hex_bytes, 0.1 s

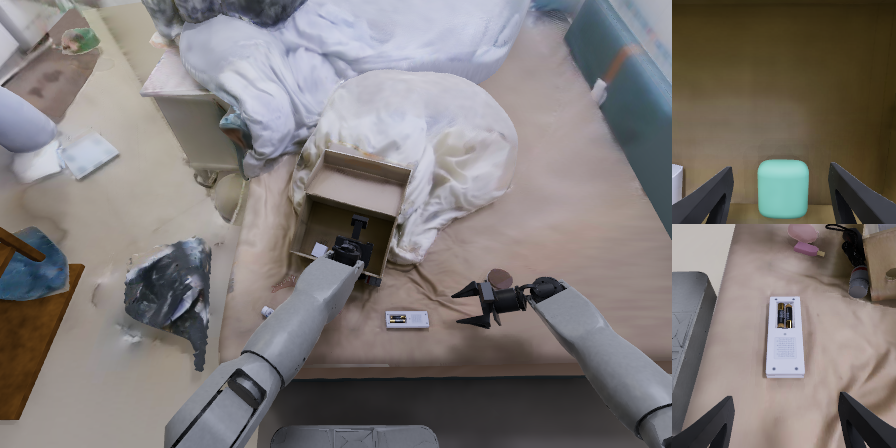R 332 868 286, -84 54 0, -1 -1 100, 64. L 63 884 479, 19 77 60, 95 0 -30, 59. Base. Camera 976, 0 84 54, 100 0 0

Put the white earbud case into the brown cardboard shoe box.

8008008008008008004688407E86F98007F4803562800800800
